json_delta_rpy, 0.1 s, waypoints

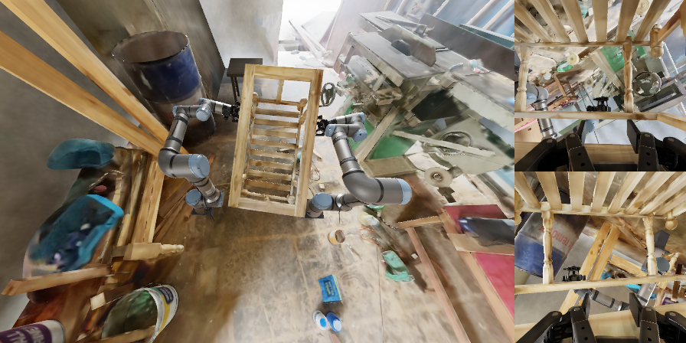R 421 -341 667, 1 96 -29, -89 -13 -44, 55. L 515 85 694, -3 -97 -25, 87 -15 48, 57. Camera -329 -19 1390, 49 2 -87, 3 -100 -1

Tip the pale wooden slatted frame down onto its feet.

{"right": {"position": {"x": -0.3, "y": -0.4, "z": 3.3}, "rotation": {"roll": 0.4, "pitch": -0.2, "yaw": -0.1}, "grip": 0.64}, "left": {"position": {"x": -0.4, "y": -1.6, "z": 5.0}, "rotation": {"roll": -0.5, "pitch": -1.0, "yaw": -0.4}}}
